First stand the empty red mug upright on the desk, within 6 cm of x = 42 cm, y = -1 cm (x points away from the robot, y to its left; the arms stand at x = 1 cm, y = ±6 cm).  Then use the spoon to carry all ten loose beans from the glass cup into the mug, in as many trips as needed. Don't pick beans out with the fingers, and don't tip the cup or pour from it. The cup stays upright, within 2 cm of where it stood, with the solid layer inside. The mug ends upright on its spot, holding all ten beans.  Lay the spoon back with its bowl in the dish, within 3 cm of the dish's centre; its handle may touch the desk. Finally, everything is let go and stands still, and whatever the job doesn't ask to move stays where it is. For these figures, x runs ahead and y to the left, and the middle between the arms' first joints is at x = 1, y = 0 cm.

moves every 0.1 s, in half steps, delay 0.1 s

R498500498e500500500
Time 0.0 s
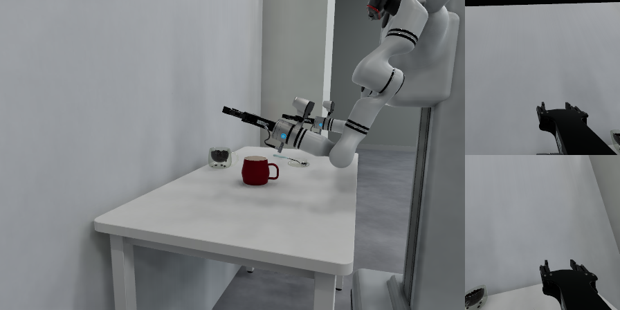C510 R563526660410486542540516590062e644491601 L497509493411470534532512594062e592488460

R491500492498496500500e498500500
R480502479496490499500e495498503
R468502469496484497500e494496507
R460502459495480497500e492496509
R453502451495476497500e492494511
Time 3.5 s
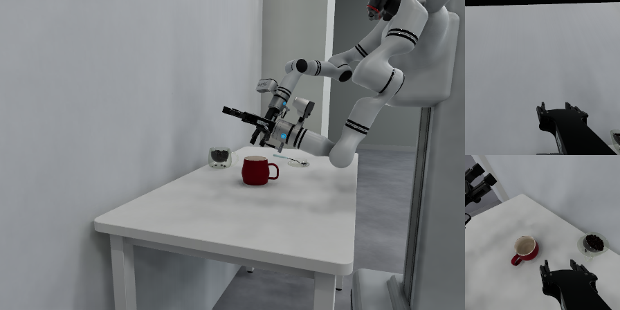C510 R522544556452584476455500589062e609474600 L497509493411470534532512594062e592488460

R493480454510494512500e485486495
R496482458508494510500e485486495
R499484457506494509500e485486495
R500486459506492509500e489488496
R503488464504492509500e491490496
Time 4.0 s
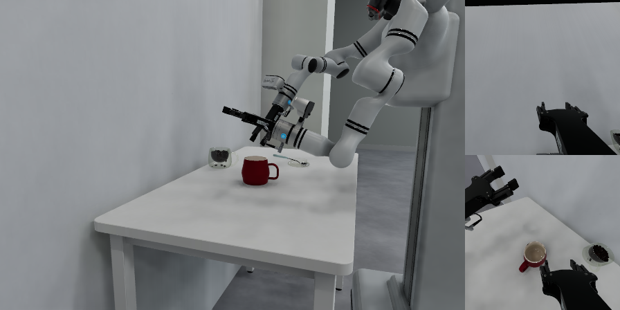C510 R522540545446582479451490587062e606470599 L497509493411470534532512594062e592488460

R505490468502494509500e492492498
R503492474501496506500e492492498
R502494480e495494497
R503494484501496504500e496496497
R502496488e498498500
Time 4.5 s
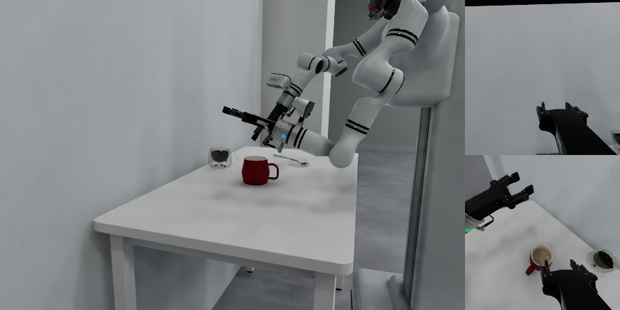C510 R524539539443579478449487585062e604469598 L497509493411470534532512594062e592488460

R501498496e498498500
hold
hold
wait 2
R493512496500500500494
R485524493500500500494
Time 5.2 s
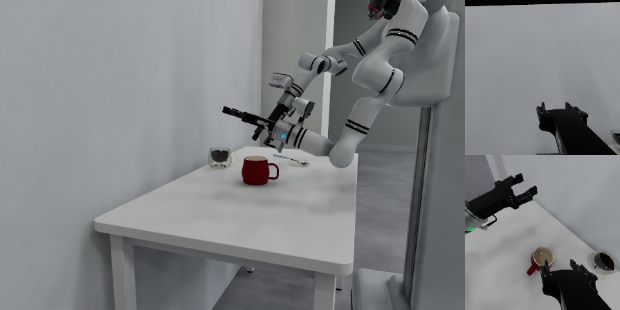C510 R523539538442579478449486585060e603469597 L497509493411470534532512594062e592488460

R481540486500500500482
R474550478500500500485
R476550477500500498481
R479542475498498500487e483492456
R482530478498498500488e485488464
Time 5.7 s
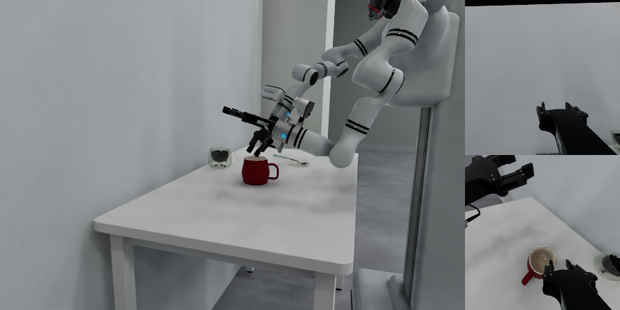C510 R517551535443579479449486585032e602470589 L497509493411470534532512594062e592488460

R481520486500500500493
R490514488498500500495
R496508489
R499504494500500500474
R501502496500500500474
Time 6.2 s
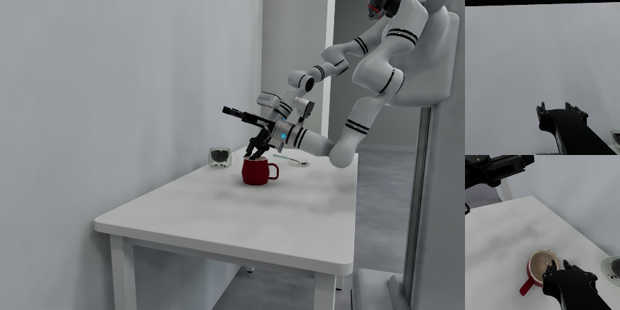C510 R514554534442579479449486585012e600469583 L497509493411470534532512594062e592488460

R501500496500500500487
R500500498498500500495
R500500498500500500495
R500500498500500500495
R502492500
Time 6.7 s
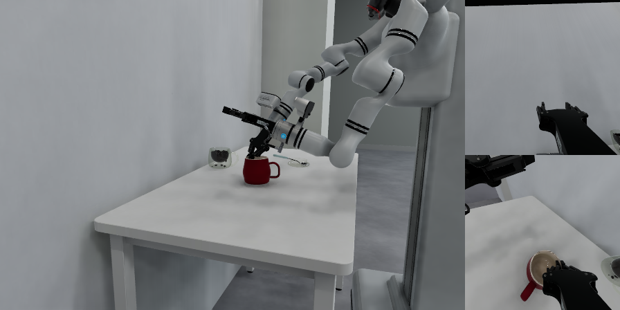C510 R514555534442579479449486585005e600469584 L497509493411470534532512594062e592488460

R504484503
R512480523e497484544
R522480541e503484564
R528486563
R532494572
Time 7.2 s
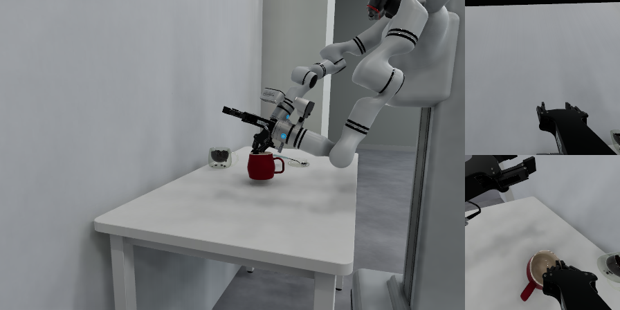C510 R519550538443579477448486584005e601467593 L497509493411470534532512594062e592488460

R531502566
R530502563
R536500563
R532502560
R527504557
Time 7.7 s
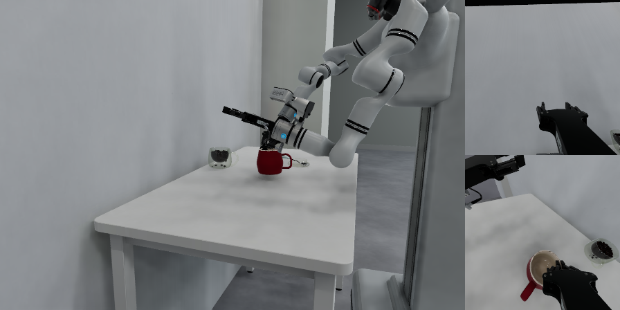C510 R528551553443579478448486585005e609467608 L497509493411470534532512594062e592488460

R527502548
R524502542
R518502532
R508500518
R507504514
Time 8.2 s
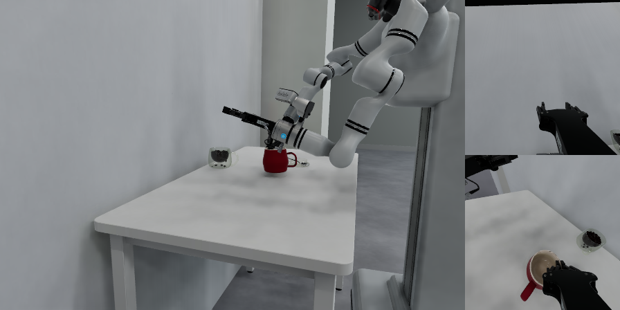C510 R533551562443579479449486585005e615467616 L497509493411470534532512594062e592488460

R508506510
R510510512
R506506511
R505504507
R502508502
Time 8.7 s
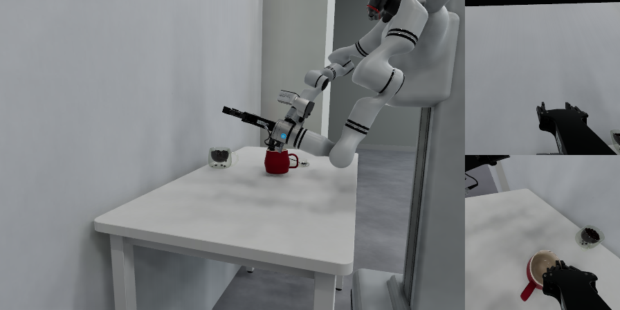C510 R535553565443579479449486585005e617468617 L497509493411470534532512594062e592488460

R500512498
R498510498
R499504496
R500504498
R502504500
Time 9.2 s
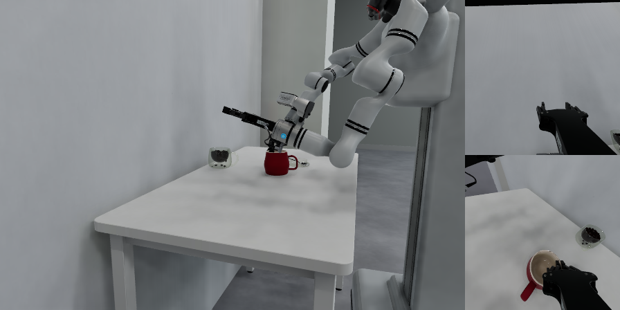C510 R534554564442579479449486585005e618469617 L497509493411470534532512594062e592488460

R504504501
R504504501
R504504501
R504504501
R502504500
R502504500
R504504501
R504504501
R504504501
R504502501
R504502501
R504504503
R502502502
hold
R502502502e520524494
R502502502e536546485
R504504499e542552476
R504504499e543554468
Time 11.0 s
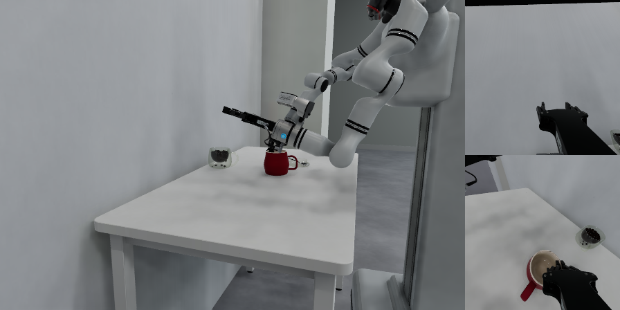C510 R534554564442579479448484584005e622475614 L497509493411470534532512594062e592488460

R504504499e545558458
R506504501496504497495e548560449
R505504503e544554446
R505504507
R505504507
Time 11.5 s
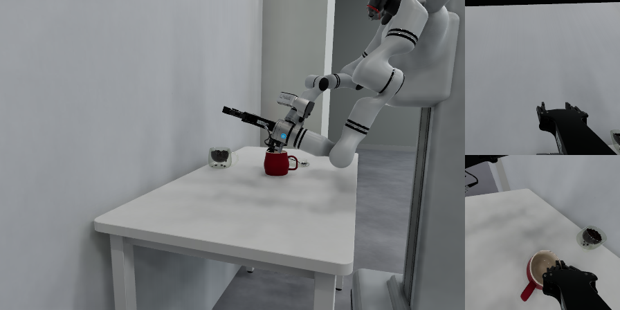C510 R534554563442579478449486585005e628483608 L497509493411470534532512594062e592488460

R504504511
R502504511
R502502509
R503502507
R501502506
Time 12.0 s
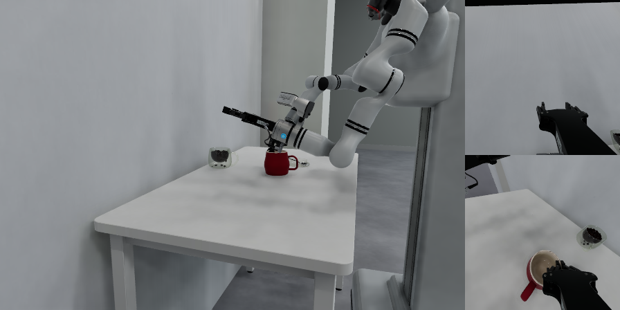C510 R535554563442579478449486585005e630485605 L497509493411470534532512594062e592488460

R501502506
R501502506
R501502504
R501502504
R501502504
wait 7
R501502504500502500518
R501504506500502500518
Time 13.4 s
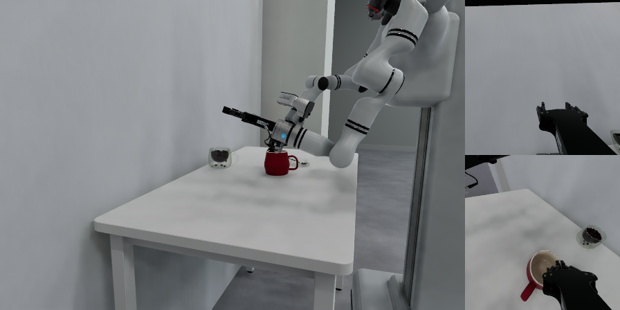C510 R535555564443579478449486585008e630485605 L497509493411470534532512594062e592488460

R499490504500500500514
R495470495
R496460499
R501456504502496502500
R502458511504488503500e492474539
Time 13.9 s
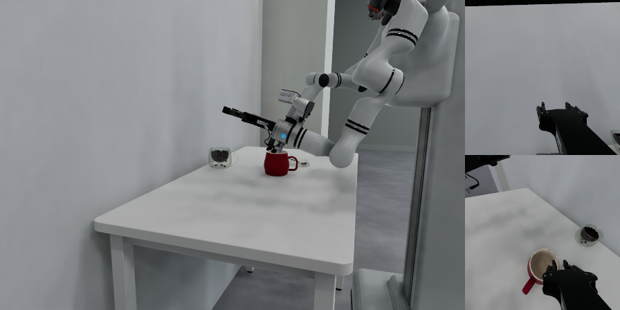C510 R537550565444580479448486584022e630484608 L497509493411470534532512594062e592488460

R501462516507482504500e491466545
R501474523511476504500
R502484519511470504500
R504490521511468504500
R501490523513466505500
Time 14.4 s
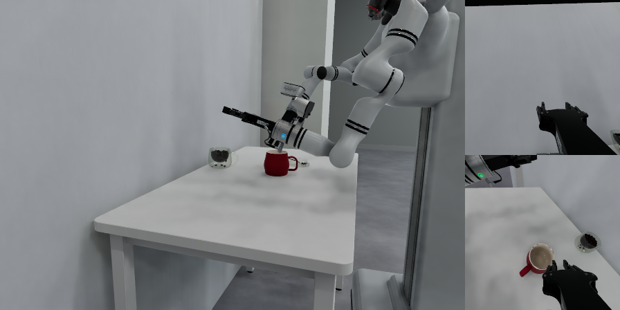C510 R539546570448581473429477567022e628476617 L497509493411470534532512594062e592488460

R503492523513466505500
R502490521513468505500
R502490521514468503500
R502490519513466505500
R504490521511466504500
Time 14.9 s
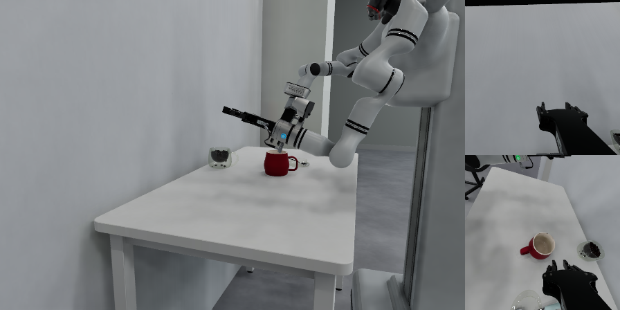C510 R541546575455584469414469540022e625468623 L497509493411470534532512594062e592488460

R504492519512468502500
R502492519514468503500
R505492517514466503500
R504494519514468503500
R505496517514468503500
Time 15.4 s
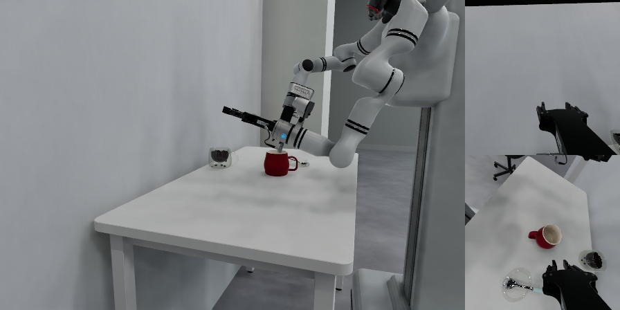C510 R544545581465588467407464502022e622462625 L497509493411470534532512594062e592488460

R505498517514466503500
R505500517511466504500
R505502517511466504500
R507506518514468503500
R505506517514468503500
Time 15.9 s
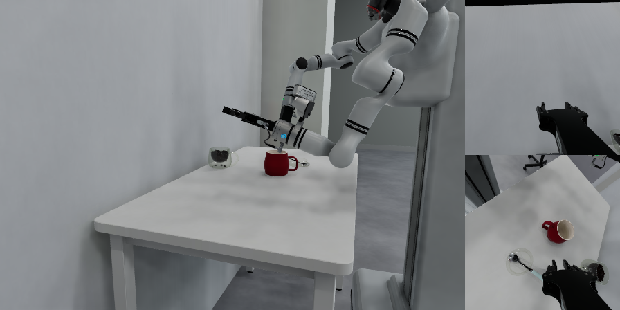C510 R547547587474591469413464467022e619459625 L497509493411470534532512594062e592488460

R505506515514466503500
R505506515514466503500
R505506513514466503500
R505506513513466505500
R505508513513466505500
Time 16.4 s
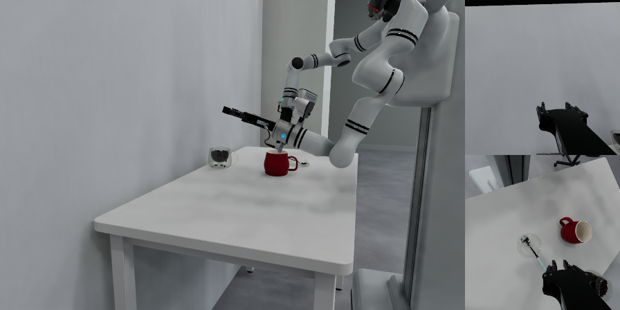C510 R550549592481595474429469436022e615457624 L497509493411470534532512594062e592488460

R505508517514466503500
R505508517514466503500
R503506513512468502500
R504506511510474502500
R500504508507480504500
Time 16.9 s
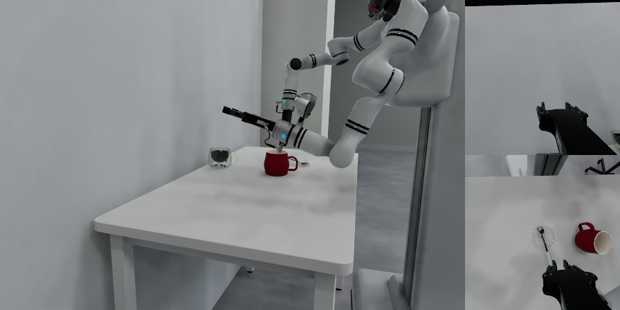C510 R553552597487597481452477415022e614456623 L497509493411470534532512594062e592488460

R501504506507480504500
R501504506507480504500
R499502506507484504500
R495500505505488503500
R495498503504488503500
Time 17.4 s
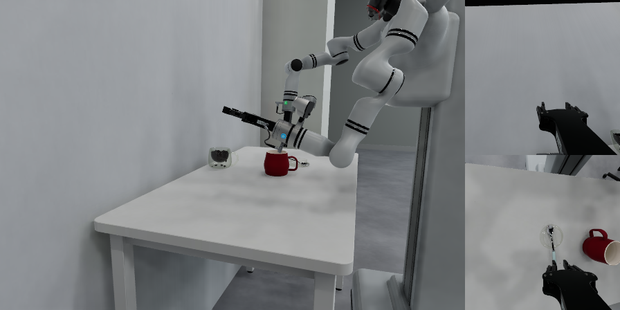C510 R555553600489598485466482408022e613456623 L497509493411470534532512594062e592488460

R494498501502494502500
R494498499
R495498497
R495498497
R495498497
R496498499
